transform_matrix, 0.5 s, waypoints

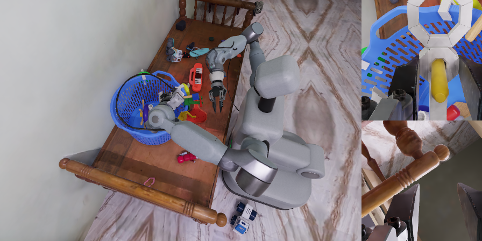R 220 65 374, -30 86 -41, -84 -3 55, 29. L 463 100 452, 17 -80 -58, -80 22 -55, 27. Camera 241 638 1180, 16 -49 -86, -95 -31 0
right matrix: -0.461 -0.837 -0.295 0.220 -0.503 -0.028 0.864 0.065 -0.731 0.547 -0.408 0.374; gripper: 0.029
left matrix: -0.570 -0.803 0.174 0.463 -0.558 0.223 -0.799 0.100 0.603 -0.553 -0.575 0.452; gripper: 0.027

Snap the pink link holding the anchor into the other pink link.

right matrix: -0.045 -0.939 -0.342 0.179 -0.830 -0.155 0.536 0.011 -0.556 0.308 -0.772 0.247
left matrix: -0.571 -0.803 0.173 0.463 -0.557 0.224 -0.800 0.100 0.603 -0.553 -0.575 0.452; gripper: 0.000
